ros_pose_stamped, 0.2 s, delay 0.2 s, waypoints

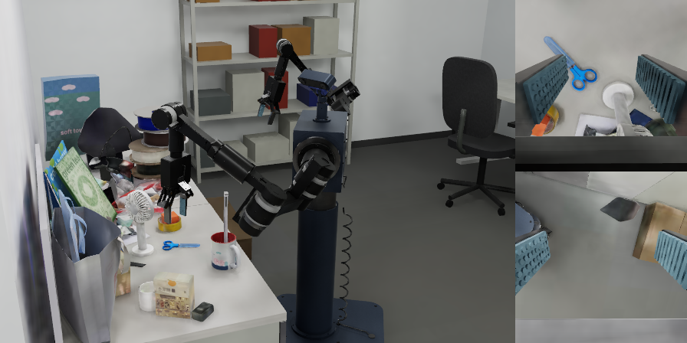R 351 -487 204, 29 1 -96, 64 -75 19, 84. L 463 511 149, 7 -4 -100, 43 90 -1, 60. Base. Head 50 37. Camera -100 2112 911, 17 -92 -34, -98 -18 0
right_pose: {position: {x: 0.3514, y: -0.4870, z: 0.2040}, orientation: {x: 0.924, y: 0.353, z: 0.138, w: 0.048}}
right_gripper: {position: 0.0844}
left_pose: {position: {x: 0.4627, y: 0.5109, z: 0.1485}, orientation: {x: 0.218, y: 0.975, z: -0.013, w: 0.041}}
left_gripper: {position: 0.0601}
base: {forward: 0.0000, left: 0.0000, turn_left: 0.000}
head: {pan: 0.879, tilt: 0.654}

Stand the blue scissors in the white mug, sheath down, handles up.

right_pose: {position: {x: 0.3515, y: -0.4869, z: 0.2040}, orientation: {x: 0.924, y: 0.353, z: 0.138, w: 0.048}}
left_pose: {position: {x: 0.5031, y: 0.4440, z: 0.0935}, orientation: {x: -0.092, y: 0.996, z: 0.002, w: 0.002}}
left_gripper: {position: 0.0778}
base: {forward: 0.0000, left: 0.0000, turn_left: -0.005}
head: {pan: 0.877, tilt: 0.655}
